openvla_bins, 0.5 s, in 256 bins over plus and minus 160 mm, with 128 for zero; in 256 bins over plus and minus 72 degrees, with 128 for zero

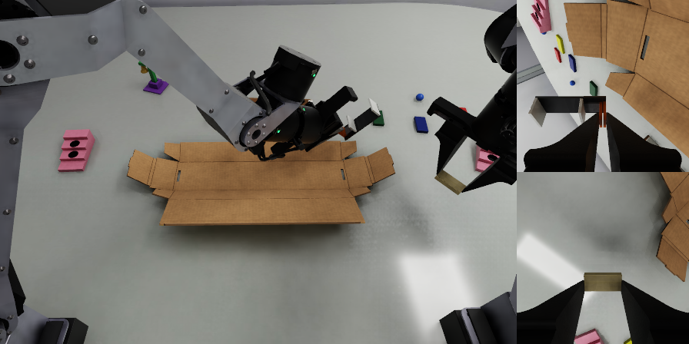R 290 8 492, -10 63 77, -66 -63 42, 38. L 138 -76 581, 69 -3 72, -62 49 61, 7. Camera 471, 0 -62 -78

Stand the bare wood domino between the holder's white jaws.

73 59 119 121 128 175 81 128 128 128 128 128 128 0
